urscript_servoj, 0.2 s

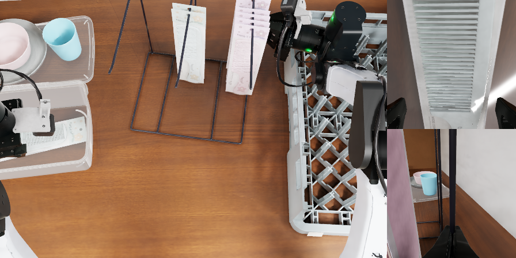R joints -4 136 85 50 -73 -3, 543 -125 172, 35 93 0, 93 -35 3, 4. L joints 21 120 84 -52 -1 101, 368 392 31, 2 1 -100, -99 -16 -2, 76. Camera 32 25 892, 36 -2 -93, -5 -100 0
servoj([-0.0687, 2.3679, 1.4792, 0.8685, -1.2777, -0.0541]) # right
rq_move(244) # right
servoj([0.3716, 2.0982, 1.4658, -0.9009, -0.0208, 1.7698]) # left
rq_move(51) # left

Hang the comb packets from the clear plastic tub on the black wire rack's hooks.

rq_move(255) # right
servoj([0.3734, 2.1125, 1.4634, -0.8973, -0.0206, 1.7671]) # left
